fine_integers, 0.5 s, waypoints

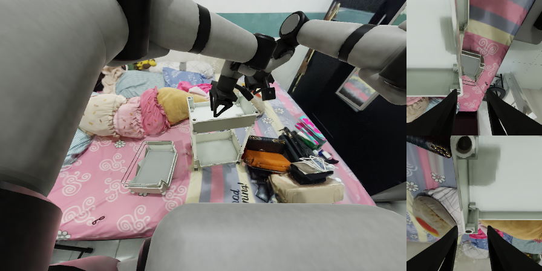R 617 -144 459, 33 8 -94, -21 98 0, 36. L 478 20 459, -6 28 -96, -98 -21 0, 36. Base. Camera 65 61 761, 69 0 -72, 1 -100 0
61704,-14407,45910,-2975,27800,572,3561,47815,1996,45892,-22867,18406,3345,3588,0,0,0

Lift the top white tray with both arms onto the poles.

done
